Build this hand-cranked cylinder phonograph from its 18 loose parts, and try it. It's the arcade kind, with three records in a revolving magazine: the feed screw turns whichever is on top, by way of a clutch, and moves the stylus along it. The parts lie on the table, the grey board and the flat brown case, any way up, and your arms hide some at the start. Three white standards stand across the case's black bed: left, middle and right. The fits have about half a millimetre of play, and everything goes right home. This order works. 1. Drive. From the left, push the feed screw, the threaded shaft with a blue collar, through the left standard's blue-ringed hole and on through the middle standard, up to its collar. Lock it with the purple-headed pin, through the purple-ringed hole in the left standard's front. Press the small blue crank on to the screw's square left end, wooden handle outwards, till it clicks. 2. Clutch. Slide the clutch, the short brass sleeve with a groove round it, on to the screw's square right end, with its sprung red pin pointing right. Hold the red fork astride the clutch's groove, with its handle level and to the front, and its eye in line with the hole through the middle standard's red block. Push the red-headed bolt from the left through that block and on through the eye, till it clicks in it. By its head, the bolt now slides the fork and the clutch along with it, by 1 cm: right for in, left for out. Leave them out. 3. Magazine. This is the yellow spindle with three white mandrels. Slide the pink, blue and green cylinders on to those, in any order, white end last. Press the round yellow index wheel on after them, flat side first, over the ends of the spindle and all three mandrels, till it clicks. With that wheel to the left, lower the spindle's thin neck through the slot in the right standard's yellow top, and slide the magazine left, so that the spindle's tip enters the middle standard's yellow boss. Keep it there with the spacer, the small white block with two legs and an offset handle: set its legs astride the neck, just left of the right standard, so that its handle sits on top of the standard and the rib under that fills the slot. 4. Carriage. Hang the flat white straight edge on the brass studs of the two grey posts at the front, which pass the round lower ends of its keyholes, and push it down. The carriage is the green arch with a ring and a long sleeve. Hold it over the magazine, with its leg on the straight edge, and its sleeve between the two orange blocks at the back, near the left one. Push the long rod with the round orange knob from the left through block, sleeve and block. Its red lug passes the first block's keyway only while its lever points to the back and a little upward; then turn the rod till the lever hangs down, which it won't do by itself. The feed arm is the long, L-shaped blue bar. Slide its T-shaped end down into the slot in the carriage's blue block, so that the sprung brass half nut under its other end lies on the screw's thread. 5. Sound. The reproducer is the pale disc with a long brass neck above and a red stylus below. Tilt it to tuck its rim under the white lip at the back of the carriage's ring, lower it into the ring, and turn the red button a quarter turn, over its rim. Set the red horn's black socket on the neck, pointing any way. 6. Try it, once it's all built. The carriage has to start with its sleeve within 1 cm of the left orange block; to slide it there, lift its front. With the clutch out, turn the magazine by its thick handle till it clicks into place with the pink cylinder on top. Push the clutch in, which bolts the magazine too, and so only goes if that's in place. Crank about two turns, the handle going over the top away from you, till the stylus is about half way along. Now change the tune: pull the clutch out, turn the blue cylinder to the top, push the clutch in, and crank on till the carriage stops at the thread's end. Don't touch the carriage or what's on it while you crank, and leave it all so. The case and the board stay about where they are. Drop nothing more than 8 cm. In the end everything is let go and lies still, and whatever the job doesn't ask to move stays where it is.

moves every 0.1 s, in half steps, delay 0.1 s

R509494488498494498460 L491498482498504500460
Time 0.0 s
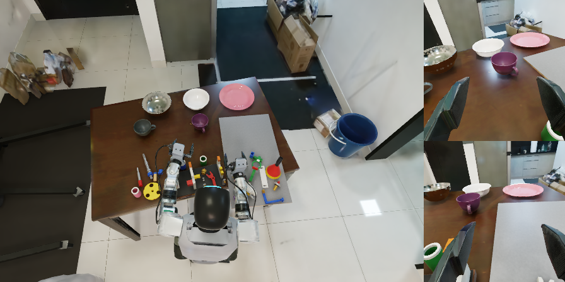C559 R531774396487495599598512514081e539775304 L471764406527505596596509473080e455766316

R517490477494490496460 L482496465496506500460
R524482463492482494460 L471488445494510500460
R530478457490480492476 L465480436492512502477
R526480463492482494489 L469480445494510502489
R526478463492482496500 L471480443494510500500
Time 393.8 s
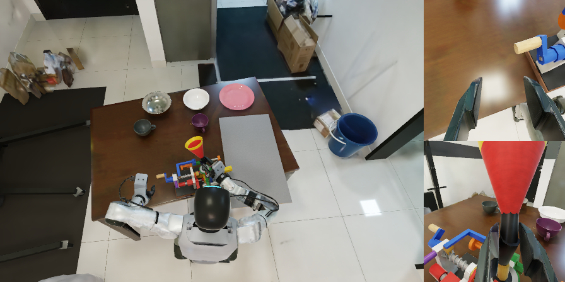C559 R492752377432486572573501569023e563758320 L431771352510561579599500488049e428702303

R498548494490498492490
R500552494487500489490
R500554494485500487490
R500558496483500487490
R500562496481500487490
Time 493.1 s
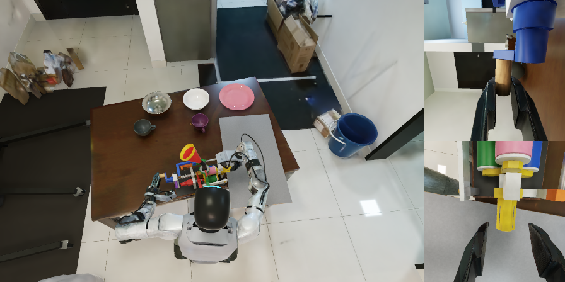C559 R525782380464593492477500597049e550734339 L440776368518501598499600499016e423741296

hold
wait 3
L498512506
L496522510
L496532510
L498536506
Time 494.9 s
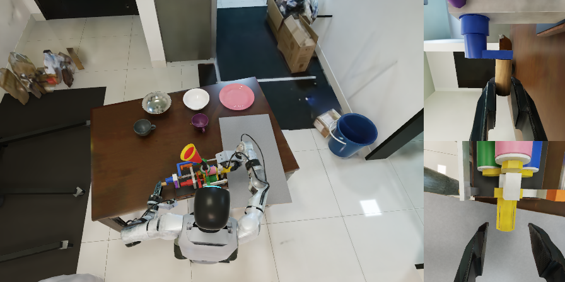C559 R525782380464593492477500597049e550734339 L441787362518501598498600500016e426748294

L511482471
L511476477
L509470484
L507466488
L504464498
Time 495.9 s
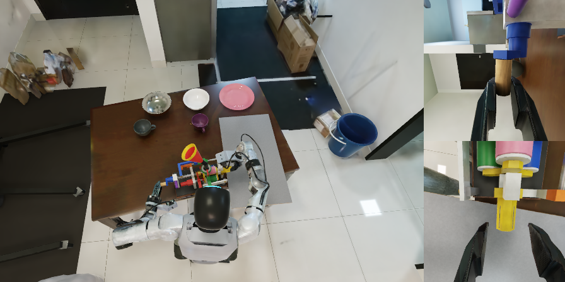C559 R525782380464593492477500597049e550734339 L443775358519501598497600500016e422737291

L491486532
L492492534
L491502532
L489508533
L491516530
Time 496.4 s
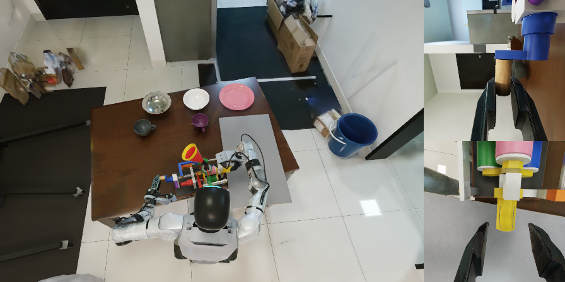C559 R525782380464593492477500597049e550734339 L441773365519501598497600500016e422737294

L491522528
L493528522
L493532518
L496534510
L496534504
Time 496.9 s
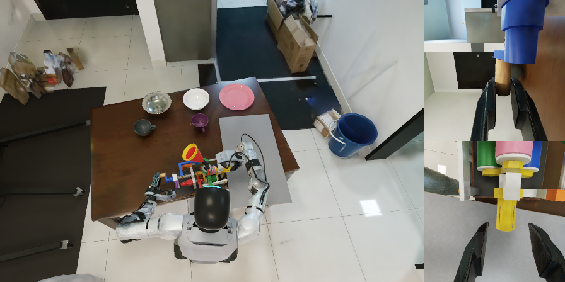C559 R525782380464593492477500597049e550734339 L440779369518501598498600499016e424743297

L500534496
L502534490
L503532484
L505528478
L507524472
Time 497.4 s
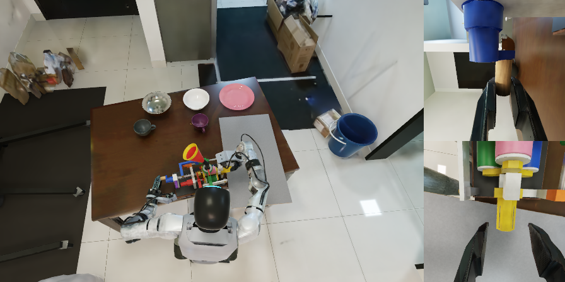C559 R525782380464593492477500597049e550734339 L440785368518500598498600500016e426748297

L508520466
L510510465
L512502465
L512494465
L513486467
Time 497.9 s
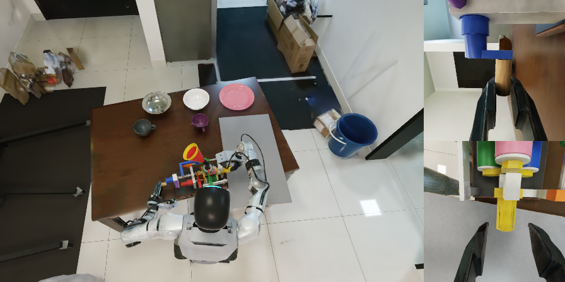C559 R525782380464593492477500597049e550734339 L442787361518501598498600499016e426748294

L511480473
L509474478
L509468484
L508466490
L504466500
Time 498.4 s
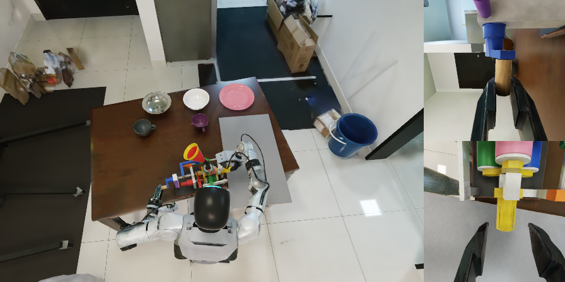C559 R525782380464593492477500597049e550734339 L443782356519501598497600499016e424743290

L502466506
L501468512
L499470518
L495476524
L493480528
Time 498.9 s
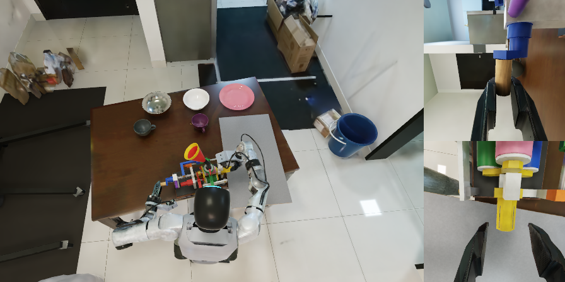C559 R525782380464593492477500597049e550734339 L443775358519501598497600500016e422737291

L491488532
L492494534e502510506
L493500522e502510502
L493504520
L495506520
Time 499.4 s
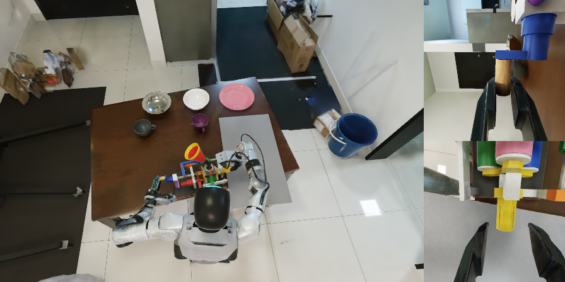C559 R525782380464593492477500597049e550734339 L441773364519501598498600499016e422737293

L495508520
L497506512
L496508510
L496510510
L497512512
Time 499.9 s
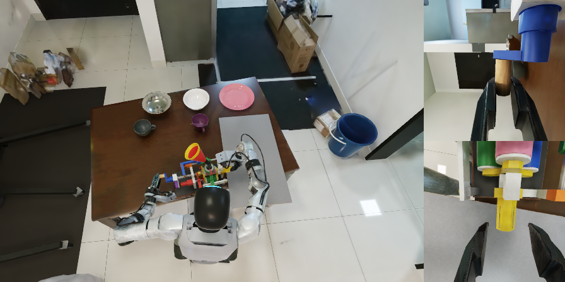C559 R525782380464593492477500597049e550734339 L441774367519501598498600499016e422739294

L496514510
L498510508
L498506504
hold
hold
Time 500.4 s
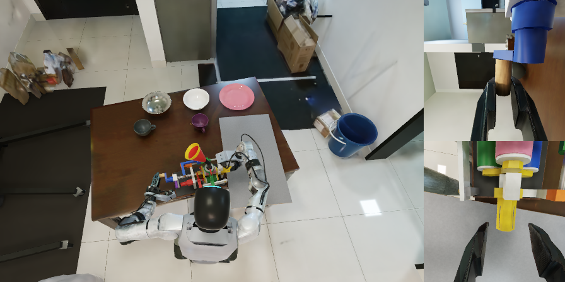C559 R525782380464593492477500597049e550734339 L440776369519501598498600499016e423741295

hold
hold
L500500500
L500498500500500500517
L500498500500500500517
